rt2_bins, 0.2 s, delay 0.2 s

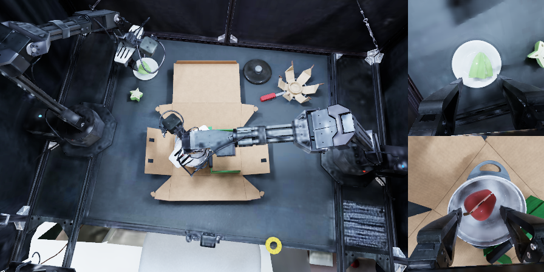R -45 90 50, 13 13 -98, 76 -65 1, 61. L 274 319 53, -3 -18 -98, -96 27 -2, 57. Camera -243 30 897, 29 2 -96, 10 -99 1

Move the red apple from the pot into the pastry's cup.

0 129 128 126 128 128 128 9 127 128 123 128 128 128 29
